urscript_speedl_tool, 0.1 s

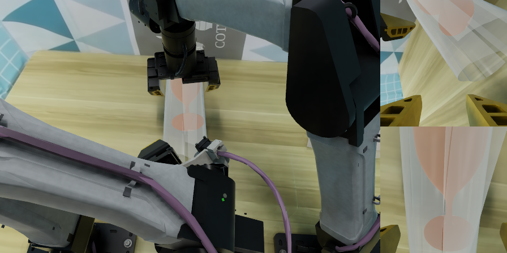R -27 443 391, 1 99 12, 100 -2 8, 90. L -59 426 210, -19 55 81, 47 78 -42, 40. Camera 551, -3 83 55, 100 3 0

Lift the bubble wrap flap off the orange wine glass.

speedl(in_tool([0.000, 0.094, -0.010, 0.05, 0.04, -0.02]), a=5) # right
rq_move(31) # right
speedl(in_tool([0.018, 0.077, 0.025, 0.17, 0.13, 0.33]), a=5) # left
rq_move(163) # left
